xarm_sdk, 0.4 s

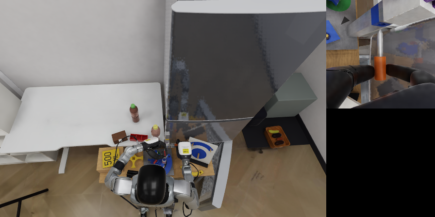R 343 -148 34, 58 34 -74, 78 5 63, 15, tips -19 105 185, -18 134 192, -18 100 111, -38 101 107, -57 105 101. L 242 -54 124, -48 -81 -33, 86 -52 4, 27, tips 10 98 191, 12 142 194, 12 102 112, 31 108 109, 50 113 101. Camera -126 -32 1278, 53 0 -85, 4 -100 2
right.set_servo_cartesian([343.0, -148.0, 33.6, 139.8, -13.9, 104.9])
right.set_gripper_position(124)
right.move_thumb(-18.9, 105.1, 185.3)
right.move_index(-17.9, 134.0, 192.0)
right.move_middle(-18.3, 100.5, 111.0)
right.move_ring(-37.6, 101.5, 107.5)
right.move_little(-56.8, 105.4, 101.3)
left.set_servo_cartesian([242.2, -54.3, 124.4, 173.7, 70.5, 53.0])
left.set_gripper_position(223)
left.move_thumb(9.9, 98.3, 190.7)
left.move_index(11.6, 141.9, 194.5)
left.move_middle(12.3, 102.1, 112.1)
left.move_ring(31.4, 108.0, 109.2)
left.move_little(49.6, 113.3, 101.2)

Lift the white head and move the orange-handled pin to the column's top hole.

right.set_servo_cartesian([346.0, -157.2, 35.7, 139.2, -13.6, 103.9])
right.set_gripper_position(0)
right.move_thumb(-18.8, 105.0, 185.3)
right.move_index(-17.8, 133.8, 191.9)
left.set_servo_cartesian([242.2, -54.3, 124.2, 173.8, 70.5, 53.1])
left.set_gripper_position(0)
left.move_thumb(9.9, 98.2, 190.8)
